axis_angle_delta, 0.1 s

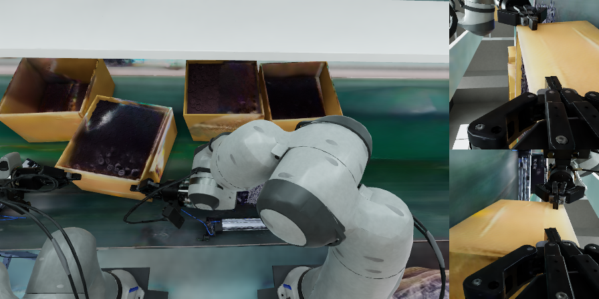R 306 257 132, 16 97 -18, 6 17 98, 0. L 343 449 143, 11 -99 -12, -2 11 -99, 1. Camera -8 -11 942, 50 -4 -87, -2 -100 3

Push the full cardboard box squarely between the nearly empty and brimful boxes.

right position: 2.5 -0.5 1.4; rotation: 0.30 -0.27 -0.92 2.2; gripper: 0.0
left position: 1.8 -0.5 0.8; rotation: -0.52 -0.28 0.81 1.7; gripper: 0.0
